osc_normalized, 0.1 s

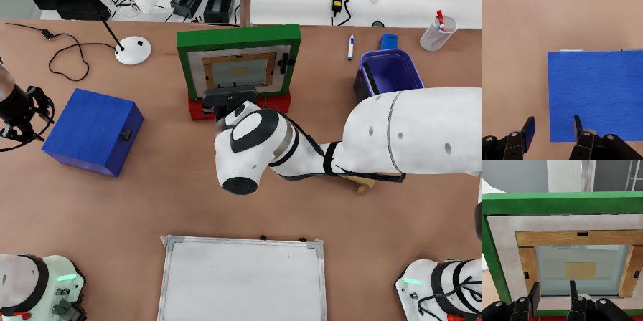R 495 42 241, 93 11 -35, 12 -99 1, 40. L 358 507 244, 0 0 -100, 97 -25 0, 50. Camera 0 2 927, 38 0 -93, 1 -100 1

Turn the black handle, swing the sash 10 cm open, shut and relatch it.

[-0.004, -0.078, 0.024, 0.008, -0.040, 0.002, 0.10, 0.000, 0.000, 0.000, 0.000, 0.000, 0.000, -0.11]
